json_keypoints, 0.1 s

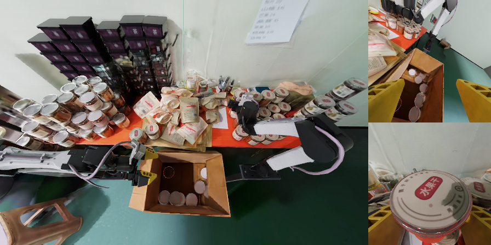R 412 -357 425, 97 -16 -17, -16 -99 1, 80. L 0 121 487, 0 -95 -30, -86 -15 49, 93. Camera -88 0 974, 51 0 -86, 0 -100 0
{"right": {"points": [295.4, -337.1, 445.0, 420.3, -307.3, 424.4, 403.7, -406.3, 425.3]}, "left": {"points": [0.9, 235.9, 523.5, -48.2, 113.0, 515.1, 48.9, 129.9, 459.9]}}

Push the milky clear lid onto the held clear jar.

{"right": {"points": [294.6, -352.7, 429.3, 415.8, -355.0, 405.4, 400.6, -412.0, 406.8]}, "left": {"points": [0.7, 237.5, 526.6, -49.2, 114.6, 519.8, 49.5, 130.5, 464.9]}}
